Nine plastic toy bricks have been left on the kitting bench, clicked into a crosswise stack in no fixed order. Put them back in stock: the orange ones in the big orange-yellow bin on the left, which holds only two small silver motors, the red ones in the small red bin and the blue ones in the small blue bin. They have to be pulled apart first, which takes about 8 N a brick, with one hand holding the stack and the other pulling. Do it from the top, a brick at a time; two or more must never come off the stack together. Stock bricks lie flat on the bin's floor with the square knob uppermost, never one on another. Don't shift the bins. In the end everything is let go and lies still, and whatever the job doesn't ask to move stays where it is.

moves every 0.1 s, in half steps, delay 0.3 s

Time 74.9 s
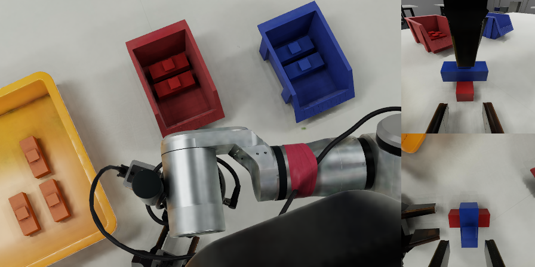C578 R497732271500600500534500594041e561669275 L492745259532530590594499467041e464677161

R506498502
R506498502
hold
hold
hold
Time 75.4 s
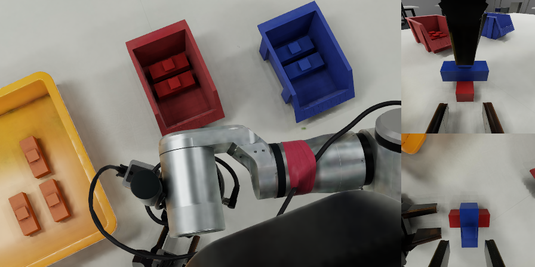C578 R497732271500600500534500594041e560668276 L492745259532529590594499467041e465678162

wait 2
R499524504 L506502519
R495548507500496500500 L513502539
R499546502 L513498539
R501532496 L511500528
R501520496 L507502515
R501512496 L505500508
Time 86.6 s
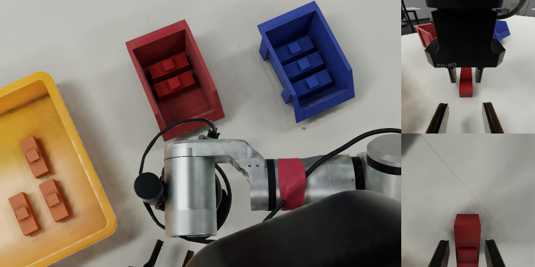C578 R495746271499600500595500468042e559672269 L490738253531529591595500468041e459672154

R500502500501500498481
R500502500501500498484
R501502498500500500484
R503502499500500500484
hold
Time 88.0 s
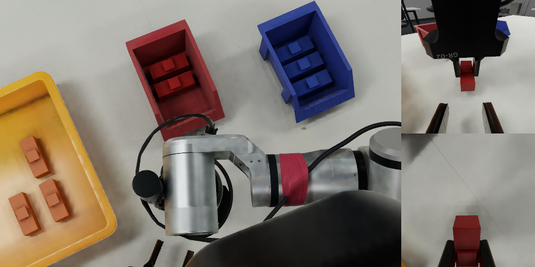C578 R496740272500600500598500480026e560670273 L490738253531529591595500468041e459672154

R492442566515404499490
R494448566516404498490
R494458573517404494490
R490464577518406492490
R489476584519408488490
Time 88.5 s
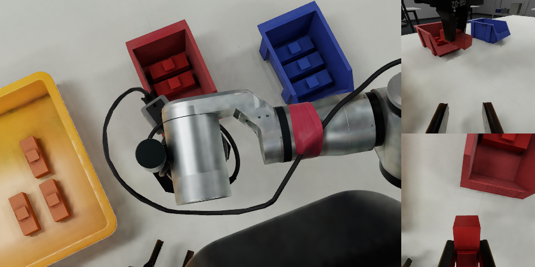C578 R496726288496599510576497565026e561657287 L490738253531529591595500468041e459672154

R487484585520408486490e490468515
R489496575516420487490e491482507
R489504562512434490490
R492504544511452494490
R493504529508468495490
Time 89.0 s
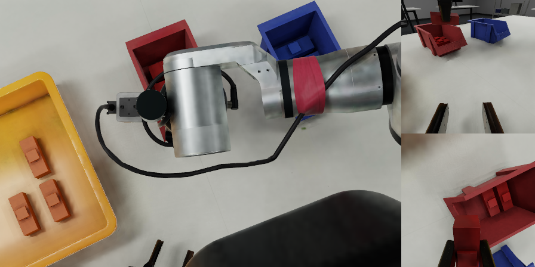C578 R494721309492598520494479598026e561645294 L490738253531529591595500468041e459672154

R496500516503484497490
R496496505
R496496500
R496496500
R496496500
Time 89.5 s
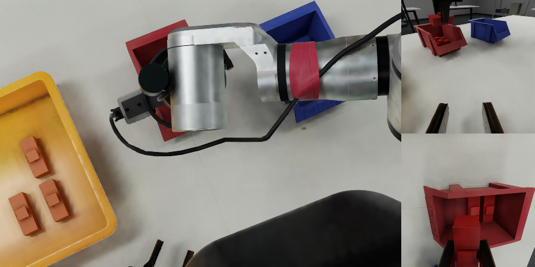C578 R493722317490597524461474589026e559643294 L490738253531529591595500468041e459672154

R496496500
R496496500
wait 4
R500524500
R501550498
R505574493
R504580495
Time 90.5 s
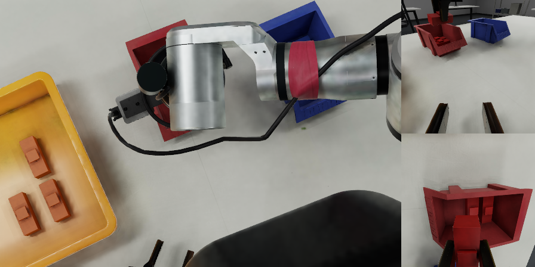C578 R492722318490596524461474588026e559644294 L490738253531529591595500468041e459672154

R504570495
R506556496
R503538497
R503526497
R503516497
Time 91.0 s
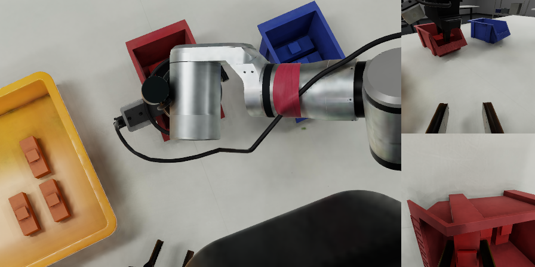C578 R491739318489596524461474588026e555651289 L490738253531529591595500468041e459672154

R505512498
R503508497501500498514
R503506497501500498507
R503504497
R504504500
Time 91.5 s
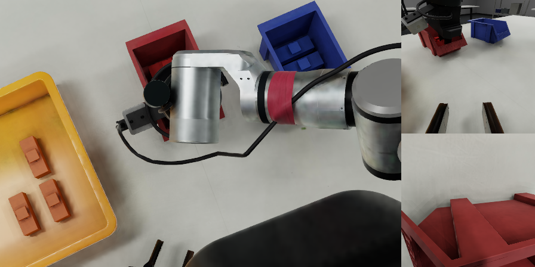C578 R492743318490596524461474588027e553653287 L490738253531529591595500468041e459672154

R504504500
R504502500
R503502499
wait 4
R500482500
R499466502
R496438505
R497418503
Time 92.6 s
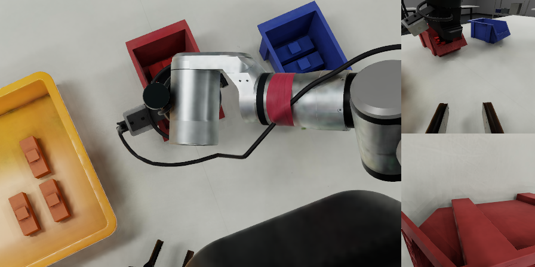C578 R492743317491597524461474588033e553653288 L490738253531529591595500468041e459672154

R524414494501500503516
R551418485501500503516
R587444475500500500508
R607466466
R621480463e622490495
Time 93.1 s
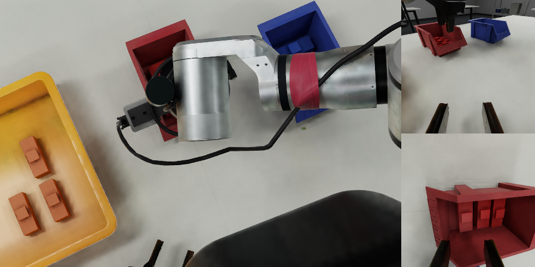C578 R496726315490597524461474589043e563646293 L490738253531529591595500468041e459672154

R619480462e620488484
R617480461
R617478463
R600480468
R587484473
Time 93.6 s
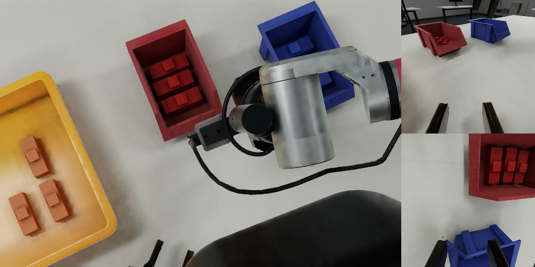C578 R524718306490597524461474588047e590639294 L490738253531529591595500468041e459672154

R561488480
R544492487
R520496493
R508500497
hold
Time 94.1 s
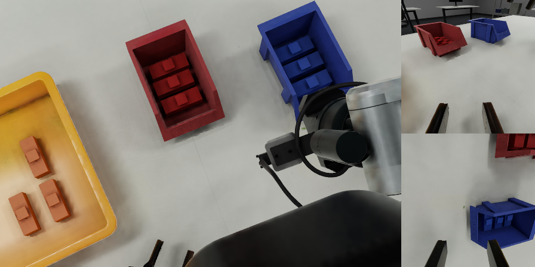C578 R546714299491597524461474589047e610630288 L490738253531529591595500468041e459672154

hold
hold
hold
hold
hold
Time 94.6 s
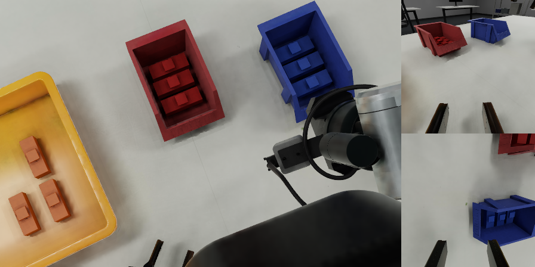C578 R548714298491597524462474589048e612628287 L490738253531529591595500468041e459672154

hold
hold
hold
hold
hold
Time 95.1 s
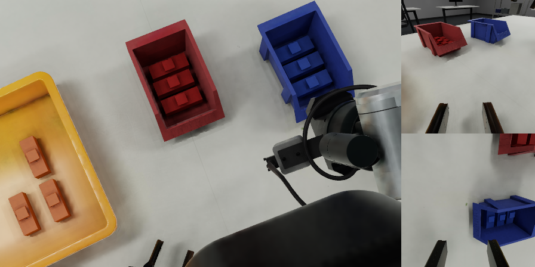C578 R548714298491597524461474589048e612628287 L490738253531529591595500468041e459672154

hold
hold
hold
hold
hold
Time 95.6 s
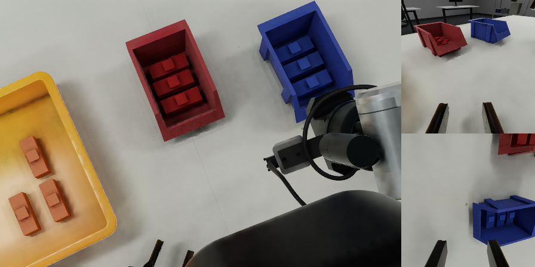C578 R548714298490597524461474589048e612628287 L490738253531529591595500468041e459672154

done
